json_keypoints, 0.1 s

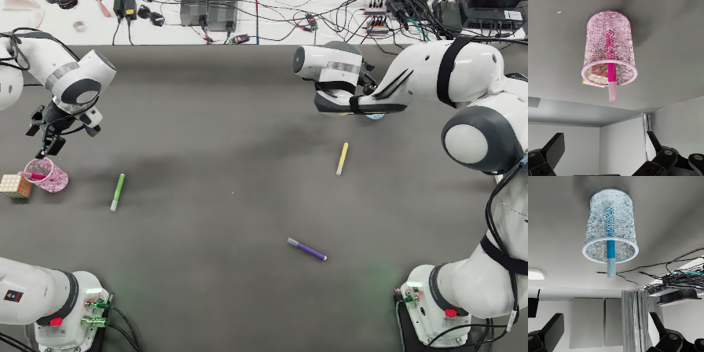R 643 -407 202, 25 -83 -50, 96 28 1, 85. L 402 648 200, -45 74 -50, -85 -53 -1, 85. Camera -69 -8 1028, 41 -2 -91, -2 -100 1
{"right": {"points": [612.6, -307.1, 261.7, 592.3, -421.8, 201.7, 693.3, -392.0, 202.9]}, "left": {"points": [456.1, 559.0, 260.3, 357.2, 619.8, 199.5, 446.8, 675.2, 200.4]}}

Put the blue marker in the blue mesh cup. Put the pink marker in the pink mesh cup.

{"right": {"points": [614.0, -305.1, 260.3, 592.3, -419.8, 200.7, 693.5, -390.5, 200.4]}, "left": {"points": [458.3, 556.5, 259.0, 358.3, 616.4, 199.1, 447.5, 672.4, 198.7]}}
